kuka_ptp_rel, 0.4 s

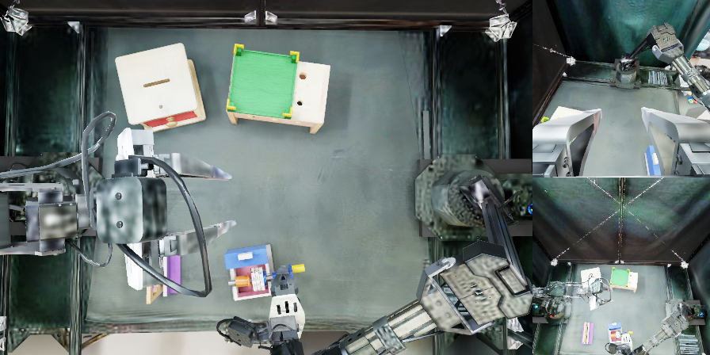R joints 36 33 -16 -35 94 34, -162 -49 113, 64 10 -76, -75 -11 -65, 17. L joints -5 -15 -11 10 57 -13, -5 42 470, 7 -86 -51, -100 -9 3, 46. Camera -2 2 884, 6 -2 -100, 0 -100 2

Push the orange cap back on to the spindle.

R: PTP_REL {A1 -0.01, A2 0.10, A3 0.15, A4 -0.04, A5 -0.20, A6 0.14}
R: GRIP(0.0)
L: GRIP(46.3)
